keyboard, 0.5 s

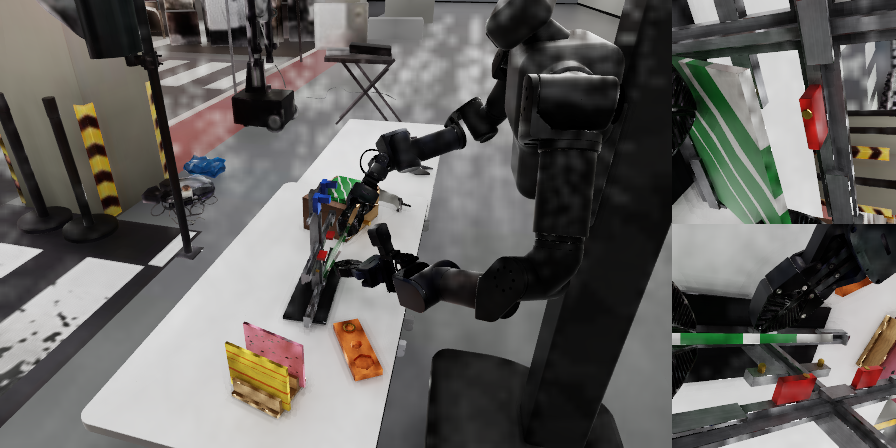R 23 682 1138, -44 64 -63, -88 -44 17, 7. L 4 731 1035, -72 35 60, 64 -1 77, 0. Camera 797, 0 50 87, 100 0 0

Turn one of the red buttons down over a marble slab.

R> d25 r24 w23 z15
